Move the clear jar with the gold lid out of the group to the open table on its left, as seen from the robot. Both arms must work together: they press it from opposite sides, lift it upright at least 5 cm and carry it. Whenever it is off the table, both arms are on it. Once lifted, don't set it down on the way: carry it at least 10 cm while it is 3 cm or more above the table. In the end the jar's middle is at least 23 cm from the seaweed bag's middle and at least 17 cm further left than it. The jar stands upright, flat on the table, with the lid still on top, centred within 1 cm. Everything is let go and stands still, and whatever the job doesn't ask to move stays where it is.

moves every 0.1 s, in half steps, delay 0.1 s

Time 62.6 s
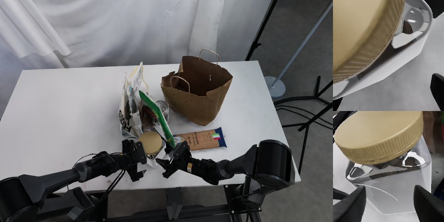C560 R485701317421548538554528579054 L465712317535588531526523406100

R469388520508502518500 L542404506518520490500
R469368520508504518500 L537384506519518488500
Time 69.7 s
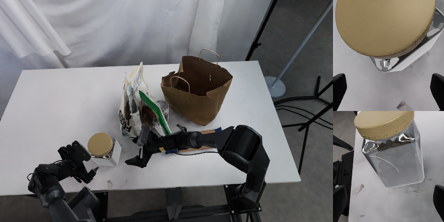C560 R454697320413548494510530595099 L414698312516586548567525431100

R509494505 L503496501
R509494505 L503496501
R509496505 L501496502
R509496505 L501496502
R509496507 L501496502
R509496505 L501496502
R509496505 L501496502
R509496505 L501496502
R509496505 L503496501
R509496505
R507496506
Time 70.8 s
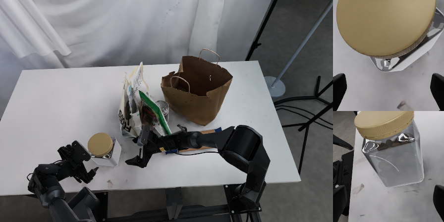C560 R455697320413548494510529595099 L413698312516586548567526431100

R504498505
hold
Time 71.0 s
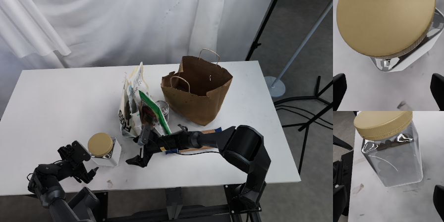C560 R455696320413548494510529595099 L414698312516586548567526431100

hold
hold
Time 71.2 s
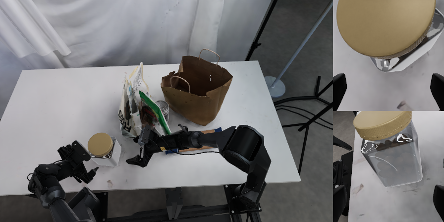C560 R455696320413548494510530595099 L414698312516586548567526431100

hold
hold
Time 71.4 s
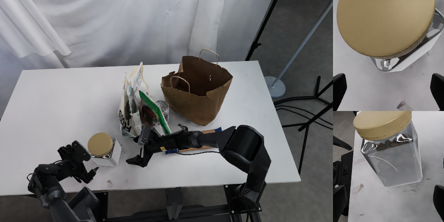C560 R455696320413548494510529595099 L414697312516586548567526431100

hold
hold
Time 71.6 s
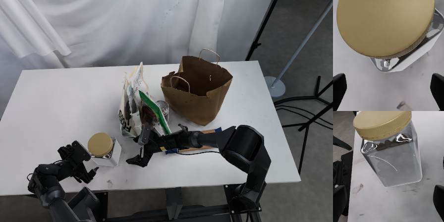C560 R455696320413548494510529595099 L414697312516586548567526431100

hold
hold
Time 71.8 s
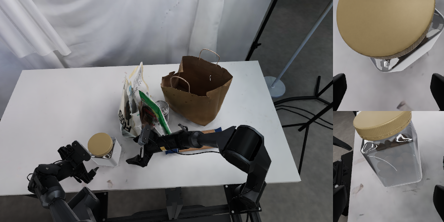C560 R455696320413548495510529595099 L414697312516586548567526431100

hold
hold
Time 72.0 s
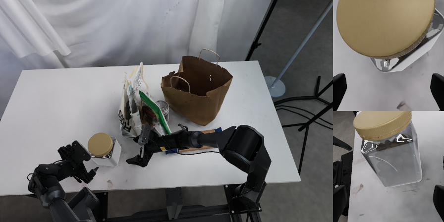C560 R455696320413548495510529595099 L414697312516586548567526431100

hold
hold
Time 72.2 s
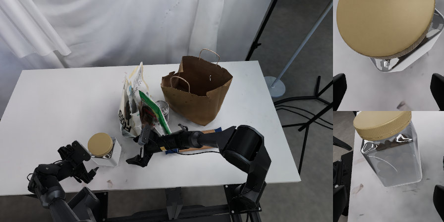C560 R455696320413548495510529595099 L414697312516586548567526431100

done
